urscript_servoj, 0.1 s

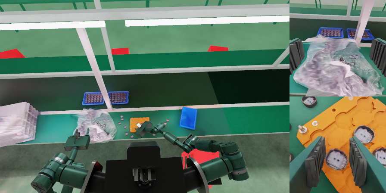R joints -66 101 67 -44 11 29 -14, 469 50 41, 44 48 -76, 74 -67 0, 28. L joints 116 99 -91 -122 26 28 -24, 363 461 284, 93 -1 -36, 1 -100 4, 80. Camera -137 1 1440, 56 -2 -82, -5 -100 -1
servoj([-1.1454, 1.7574, 1.1615, -0.7662, 0.1933, 0.5137, -0.2443]) # right
rq_move(165) # right
servoj([2.0222, 1.7206, -1.5865, -2.1213, 0.4573, 0.4843, -0.4143]) # left
rq_move(0) # left

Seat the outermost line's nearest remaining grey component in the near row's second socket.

servoj([-1.1385, 1.7631, 1.1668, -0.7391, 0.1922, 0.4962, -0.2467]) # right
rq_move(255) # right
rq_move(2) # left
